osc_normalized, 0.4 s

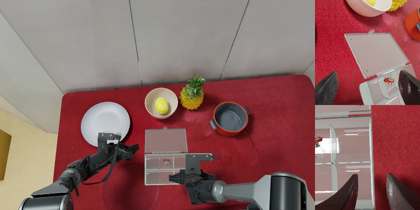R 184 -66 61, 39 -3 -92, -8 -100 0, 33. L 294 158 122, 47 -65 -59, -32 -76 57, 71. Camera 7 54 1024, 45 -2 -89, -9 -100 -2

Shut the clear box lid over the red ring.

[-0.002, -0.005, -0.070, 0.000, 0.000, 0.000, 0.35, 0.000, -0.087, -0.025, 0.003, 0.005, -0.022, -0.44]
